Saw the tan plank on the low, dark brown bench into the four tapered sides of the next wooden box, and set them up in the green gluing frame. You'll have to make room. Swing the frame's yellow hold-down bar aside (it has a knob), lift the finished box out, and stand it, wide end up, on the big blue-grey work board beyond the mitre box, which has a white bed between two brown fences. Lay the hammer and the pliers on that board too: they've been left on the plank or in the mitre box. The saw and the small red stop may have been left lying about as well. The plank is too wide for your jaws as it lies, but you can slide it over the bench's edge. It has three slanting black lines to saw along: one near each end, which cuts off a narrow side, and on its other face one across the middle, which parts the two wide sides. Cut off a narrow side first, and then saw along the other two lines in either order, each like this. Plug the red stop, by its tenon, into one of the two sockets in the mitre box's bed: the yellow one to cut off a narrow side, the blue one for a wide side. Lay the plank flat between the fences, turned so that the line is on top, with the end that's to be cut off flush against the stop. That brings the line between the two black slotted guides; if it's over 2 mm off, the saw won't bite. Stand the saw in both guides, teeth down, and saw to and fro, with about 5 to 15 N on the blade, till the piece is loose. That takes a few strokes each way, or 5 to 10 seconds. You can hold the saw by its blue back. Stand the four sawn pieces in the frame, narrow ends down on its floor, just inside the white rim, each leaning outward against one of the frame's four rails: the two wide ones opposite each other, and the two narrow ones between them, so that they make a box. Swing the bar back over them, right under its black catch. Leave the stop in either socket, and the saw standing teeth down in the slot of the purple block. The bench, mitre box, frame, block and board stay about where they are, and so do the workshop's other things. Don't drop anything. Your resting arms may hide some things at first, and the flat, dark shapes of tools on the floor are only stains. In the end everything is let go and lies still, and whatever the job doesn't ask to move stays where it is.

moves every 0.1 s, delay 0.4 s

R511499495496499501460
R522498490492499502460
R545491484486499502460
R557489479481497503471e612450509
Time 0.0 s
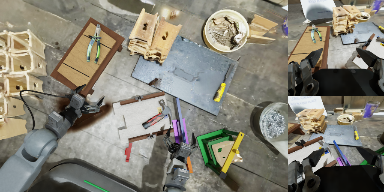C585 R542696232524559577596498472102e512637085 L447694275545557568584499445102e363641148

R568485479480497502483e650406518
R570491472476495502492e641381532
R578495465473496502500e612373545
R586492465474497501500e578380553
R581494468479498501500
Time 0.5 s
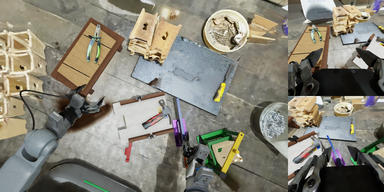C585 R557694225516575564597500475050e534627088 L447694275545557568584499445102e363641148

R547500477484499503500e524437540
R569495466479500503500e523418558
R563493469482501502500e518426551
R574490464481501501500e515421556
R587485459479502500500e511417562
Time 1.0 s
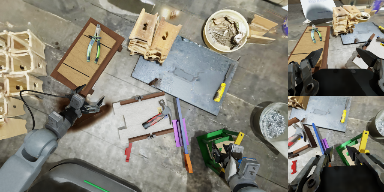C585 R581693215507593537599500484046e576584105 L447694275545557568584499445102e363641148

R586482460482503498500e507426549
R585477464486504495500e503436535
R578475470490505493500e500450519
R555480480495504494500e499469508
R523491493499502497500
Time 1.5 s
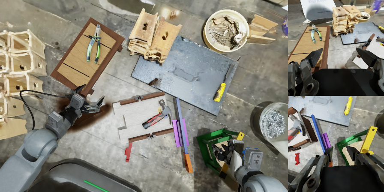C585 R582697212496597524599507490046e581572119 L447694275545557568584499445102e363641148

hold
hold
hold
R501509502
R503518502500498500500
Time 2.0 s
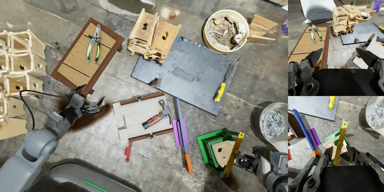C585 R602691204502599514599500485046e582558128 L447694275545557568584499445102e363641148

R505524499499497500500
R507524499499497500500e500499530
R505515498499499500472e499497522
R505505496499500499471
R503501498500500499479
R502500499500500499494
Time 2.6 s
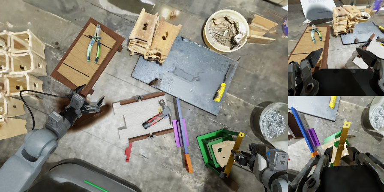C585 R603698206500599515599501488046e583559133 L447694275545557568584499445102e363641148

hold
hold
hold
hold
hold
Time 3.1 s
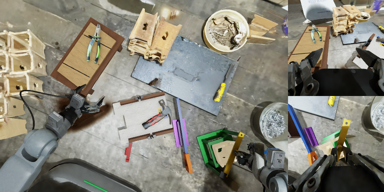C585 R604700205501599514599500489018e583558138 L447694275545557568584499445102e363641148

R510500497500492500500
R521500494500484500500
R531500496500482500500
R535500499500482499500
R535500503500482498500
R533500506500482498500
R531500511500482498500
R530500513499481499500
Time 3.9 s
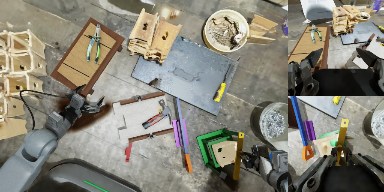C585 R610700203496599515599502512018e582558142 L447694275545557568584499445102e363641148

R528499516499481499500
R527499520500482498500
R518499513501490498522
R510500505500498498522
R503500499500500499516
